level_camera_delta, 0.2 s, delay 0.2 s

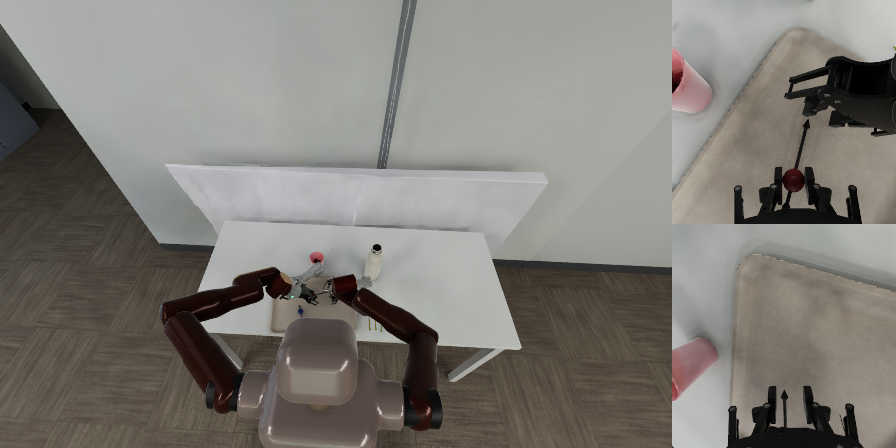R -11 1161 570, -18 92 33, 24 37 -90, 28. L -88 1167 560, 42 86 27, 55 0 -84, 23. Camera 1232, 1 77 63, 100 -1 0

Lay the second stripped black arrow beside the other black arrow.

R489507500500500500501 L502493495500499500487
